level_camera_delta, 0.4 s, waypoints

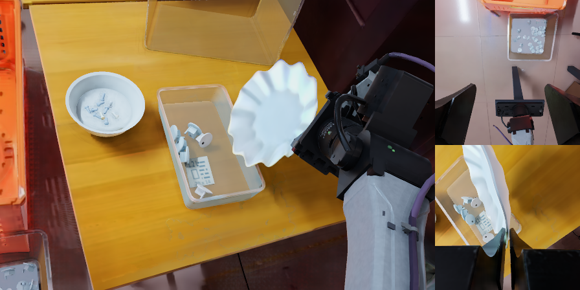R 289 519 372, 8 68 73, 92 23 -32, 5. L -340 394 178, -14 88 45, 95 0 31, 87. Camera 704, 24 81 53, 96 -29 0

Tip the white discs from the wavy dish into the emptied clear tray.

R531501503498500532495 L500500500
